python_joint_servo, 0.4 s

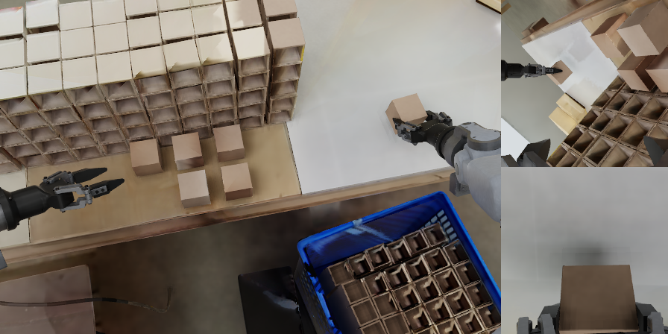R joints -130 -58 26 73 -32 -14 15, 665 -462 61, 70 10 -71, -13 99 1, 60. L joints -25 -24 72 -82 75 -29 -44, 565 163 243, 31 -88 -35, 58 47 -66, 85. Camera 193 -21 1136, 36 -6 -93, -18 -98 0
right.servo_j([-2.262, -1.004, 0.447, 1.282, -0.564, -0.244, 0.266])
right.gripper.move(0.060)
left.servo_j([-0.432, -0.415, 1.250, -1.433, 1.314, -0.514, -0.775])
left.gripper.move(0.085)

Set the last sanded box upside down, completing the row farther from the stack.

right.servo_j([-2.127, -0.861, 0.432, 1.352, -0.552, -0.168, 0.454])
right.gripper.move(0.044)
left.servo_j([-0.408, -0.435, 1.253, -1.376, 1.322, -0.491, -0.870])
left.gripper.move(0.086)
